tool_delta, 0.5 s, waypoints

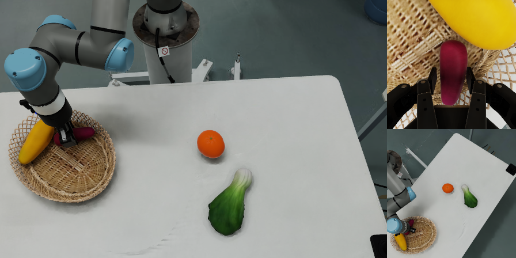R -334 852 438, 0 100 1, -34 0 94, 49. Camera 887, 1 88 47, 100 -1 0

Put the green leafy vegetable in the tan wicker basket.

R467476452500500496502
